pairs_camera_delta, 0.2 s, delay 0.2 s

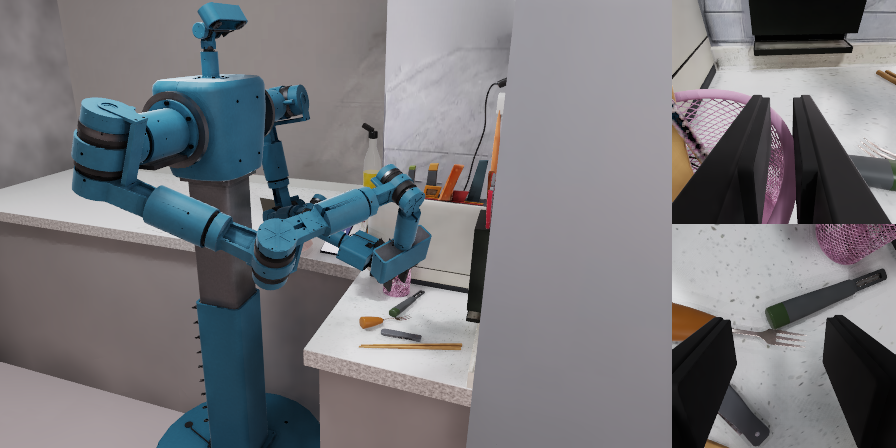R 147 143 1275, -3 65 76, 82 -42 39, 40. L 168 120 1417, 86 42 -29, -43 30 -85, 9. Camera 695, 0 -94 -34

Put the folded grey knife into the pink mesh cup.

R: position x=-16 y=+49 z=-32 rotation rx=-22.0 ry=-20.5 rz=-18.4 grip=-1 | L: position x=+0 y=+0 z=+0 grip=-3
